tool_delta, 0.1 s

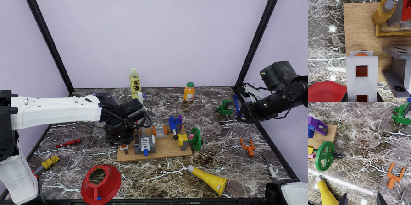R 324 430 409, -21 88 42, 96 10 27, 36. L -137 552 390, -4 97 24, 99 2 10, 32. Camera 653, -1 65 76, 100 1 0

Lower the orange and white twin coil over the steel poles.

R500500500 L499502503500499500488
